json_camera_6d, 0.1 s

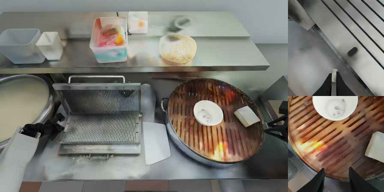R 497 127 562, -36 20 91, 72 -57 40, 35. L -495 196 861, 19 13 97, 76 61 -23, 7. Base. Camera 849, 0 -57 -82
{"right": {"position": [0.497, 0.127, 0.562], "rotation": [-0.597, -0.800, -0.060, 0.718, -0.567, 0.403], "gripper": 0.035}, "left": {"position": [-0.495, 0.196, 0.861], "rotation": [0.625, -0.780, -0.020, 0.757, 0.612, -0.228], "gripper": 0.007}, "base": [0.000, 0.000, 0.000]}

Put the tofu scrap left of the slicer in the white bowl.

{"right": {"position": [0.497, 0.127, 0.562], "rotation": [-0.599, -0.799, -0.060, 0.717, -0.568, 0.404], "gripper": 0.036}, "left": {"position": [-0.494, 0.194, 0.855], "rotation": [0.622, -0.782, -0.030, 0.759, 0.612, -0.224], "gripper": 0.003}, "base": [0.000, 0.000, -0.001]}
